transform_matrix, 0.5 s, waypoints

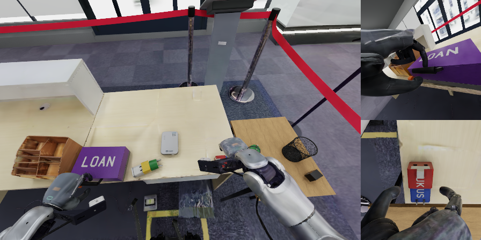R 418 -210 78, 1 -18 -98, 100 4 0, 68, tips 72 67 133, 63 155 132, 38 110 68, 21 117 74, -1 120 70. L 333 342 74, 31 0 -95, -95 3 -31, 25, tips 54 -108 132, 42 -143 136, 17 -116 74, -1 -125 83, -22 -128 77. Camera 227 -33 638, 58 1 -82, -3 -100 -3
right matrix: -0.042 0.999 0.008 0.418 0.982 0.043 -0.183 -0.210 -0.183 0.000 -0.983 0.078; gripper: 0.068; thumb: 0.072 0.067 0.133; index: 0.063 0.155 0.132; middle: 0.038 0.110 0.068; ring: 0.021 0.117 0.074; little: -0.001 0.120 0.070
left matrix: -0.033 -0.951 0.308 0.333 -0.999 0.034 -0.003 0.342 -0.008 -0.308 -0.951 0.074; gripper: 0.025; thumb: 0.054 -0.108 0.132; index: 0.042 -0.143 0.136; middle: 0.017 -0.116 0.074; ring: -0.001 -0.125 0.083; little: -0.022 -0.128 0.077

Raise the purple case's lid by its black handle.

right matrix: -0.040 0.999 -0.002 0.418 0.983 0.039 0.179 -0.252 0.179 0.005 -0.984 0.078; gripper: 0.072
left matrix: -0.033 -0.950 0.311 0.334 -0.999 0.034 -0.003 0.342 -0.007 -0.311 -0.950 0.075; gripper: 0.003; thumb: 0.054 -0.116 0.127; index: 0.041 -0.138 0.134
